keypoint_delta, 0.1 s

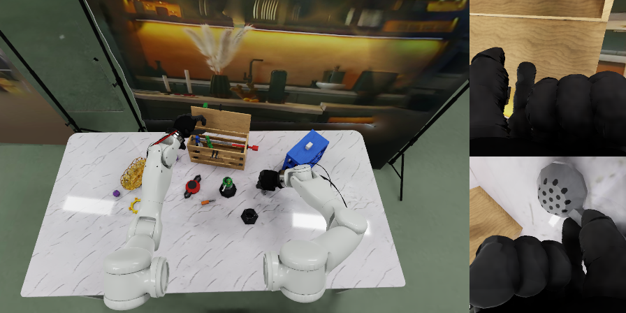R 153 1287 577, 2 100 -3, 92 -3 -39, 9, tips 8 -136 187, 9 -166 189, 10 -130 121, 20 -128 110, 29 -125 98. L -130 1053 753, 75 65 12, -8 -9 99, 21, tips -39 140 182, -36 180 182, -16 137 116, -2 136 108, 9 134 100. Camera 1298, 0 87 50, 100 0 0

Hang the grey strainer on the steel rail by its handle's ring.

R500500500508500496493500503i500500500 L500500500500499504501500495t500500500i500500500
